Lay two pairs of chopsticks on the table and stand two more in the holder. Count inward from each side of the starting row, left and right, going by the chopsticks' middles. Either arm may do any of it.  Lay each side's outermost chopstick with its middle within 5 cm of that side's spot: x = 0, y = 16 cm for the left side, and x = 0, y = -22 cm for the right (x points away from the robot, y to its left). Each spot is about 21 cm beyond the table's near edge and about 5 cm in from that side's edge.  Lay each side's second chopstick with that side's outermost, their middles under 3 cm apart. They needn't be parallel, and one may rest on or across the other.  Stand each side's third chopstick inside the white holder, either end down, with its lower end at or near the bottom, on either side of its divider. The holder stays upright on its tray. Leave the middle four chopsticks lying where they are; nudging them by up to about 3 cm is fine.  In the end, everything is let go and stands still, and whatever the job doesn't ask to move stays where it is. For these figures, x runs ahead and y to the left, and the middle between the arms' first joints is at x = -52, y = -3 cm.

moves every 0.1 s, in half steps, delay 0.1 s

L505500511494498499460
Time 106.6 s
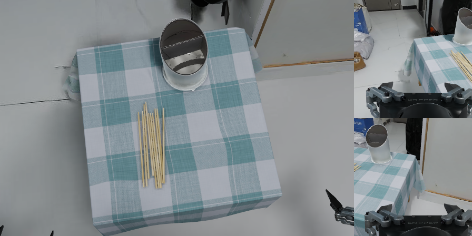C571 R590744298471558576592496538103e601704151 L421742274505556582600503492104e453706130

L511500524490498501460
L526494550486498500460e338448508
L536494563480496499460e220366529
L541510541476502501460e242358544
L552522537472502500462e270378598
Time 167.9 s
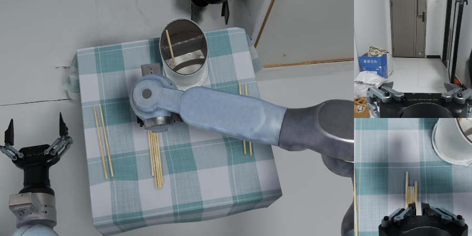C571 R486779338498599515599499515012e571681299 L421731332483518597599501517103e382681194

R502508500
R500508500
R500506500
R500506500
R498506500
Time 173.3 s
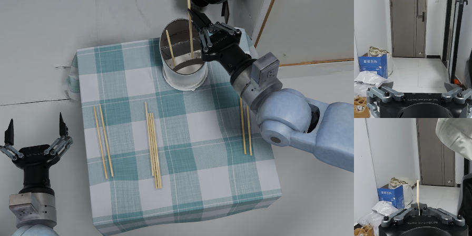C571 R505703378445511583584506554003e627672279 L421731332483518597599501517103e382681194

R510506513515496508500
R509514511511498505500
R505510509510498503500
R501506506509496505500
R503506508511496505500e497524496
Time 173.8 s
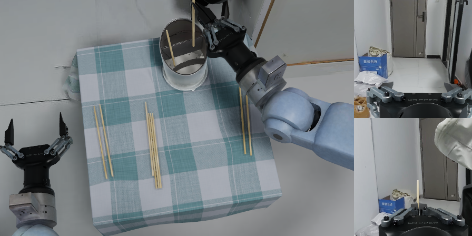C571 R507702381443497582582504557003e626675278 L421731332483518597599501517103e382681194

R503508508511496505500e495526495
R501508504506498503500
R500506502
R496500498
R496502498
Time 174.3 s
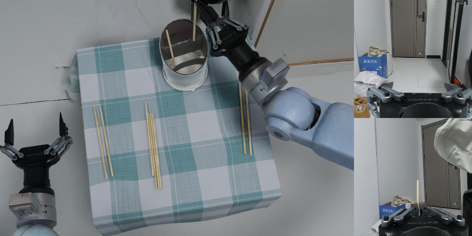C571 R508703383442492581581503559003e625679278 L421731332483518597599501517103e382681194

R496502498
R496500498
R496500498
R496502498
R496502498
R496500498
R496500498
R496502498
R496502498
R496500498
R496500498
R496502498
R496502498
R496500498
R496500498
R496502498
R496502498
R496500498
R496500498
R496502498
R496502498
R497526496
R497552494
R495576491
R497582490
R497582490e484558486
R499560494e490552483
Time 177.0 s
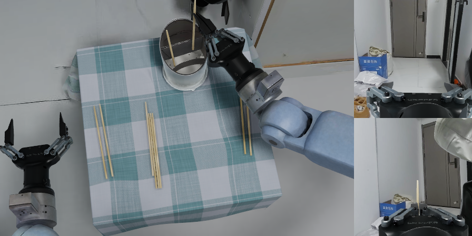C571 R508718381441491580581502559003e622685278 L421731332483518597599501517103e382681194

R501556496
R499552496
R495558491
R497550492e488542482
R497540494e491544479
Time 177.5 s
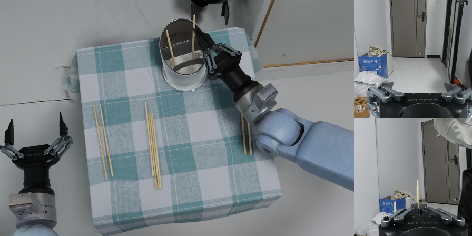C571 R508730380441492580581502559003e620693275 L421731332483518597599501517103e382681194

R501526496
R498520498
R497516496
R495518493
R495518493e494528483
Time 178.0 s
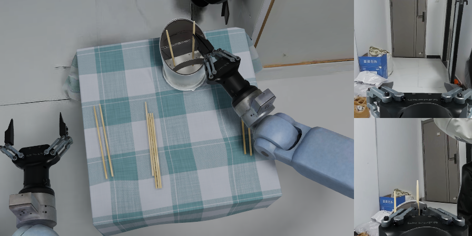C571 R508734380442492581581502558003e618698273 L421731332483518597599501517103e382681194

R495518493e494530481
R499518496
R498514498
R495510495
R497506496500498502516e496518487
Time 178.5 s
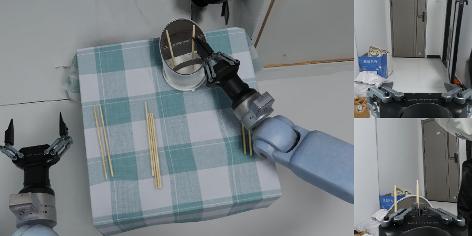C571 R508738380442492581581502559003e617702271 L421731332483518597599501517103e382681194

R495502495500498502516e496520485
R496504498500500500513
R495502495
R496504498
R496504498
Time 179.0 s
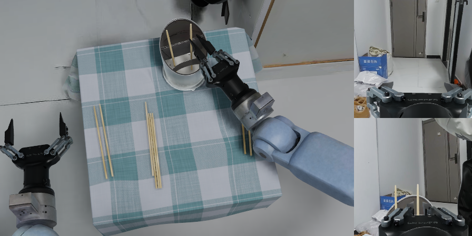C571 R508738380441492581581502559019e617704269 L421731332483518597599501517103e382681194

R497504496
R495502495
R495502495
R495502495
R495502495
R495502495
R496502498
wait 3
R507500489500500500511
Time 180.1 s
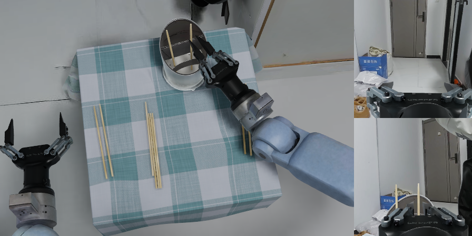C571 R508738380441492581581502559019e618704268 L421731332483518597599501517103e382681194

R515500478500500500511
R531492460500500500508
R539486446
R535488450e542500451
R526484455500498502540e536504452
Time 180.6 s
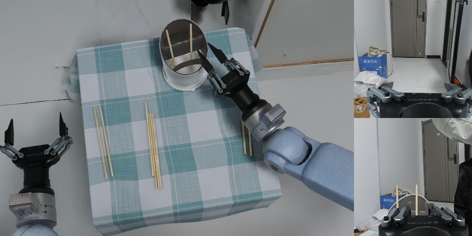C571 R514736372441492581581502559029e624702264 L421731332483518597599501517103e382681194

R525480461500500502540
R524478467500500500540
R516480472500500500540
R515486478500500500533
R510490485500500500521e513502479
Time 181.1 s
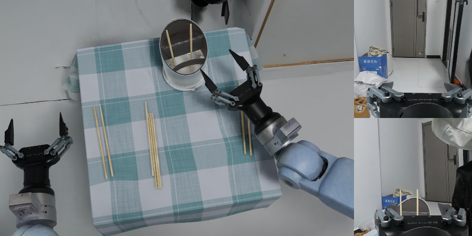C571 R520732363441492580581502559095e632700255 L421731332483518597599501517103e382681194

R514484484500500500508e515500474
R517476478
R512482483
R503492492
hold
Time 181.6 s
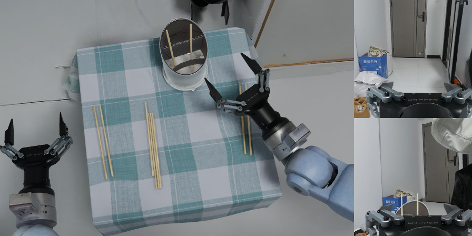C571 R522729359441492580580503559102e635698252 L421731332483518597599501517103e382681194

hold
hold
hold
hold
hold
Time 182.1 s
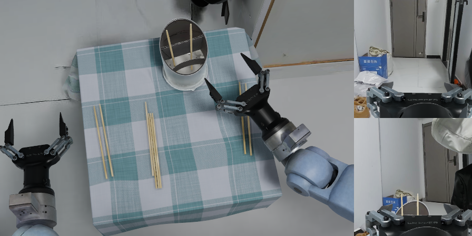C571 R522729359441492580580502559102e636698252 L421731332483518597599501517103e382681194

hold
hold
hold
hold
hold
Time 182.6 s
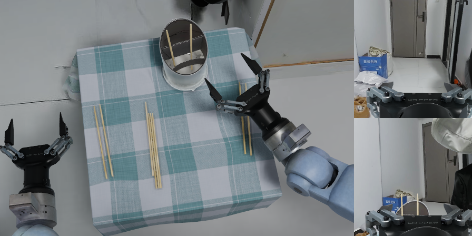C571 R523729359441492580581502559102e636698252 L421731332483518597599501517103e382681194

hold
hold
hold
hold
hold
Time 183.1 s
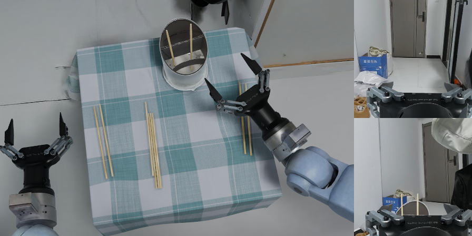C571 R523729359441492580581502559102e636698252 L421731332483518597599501517103e382681194

done
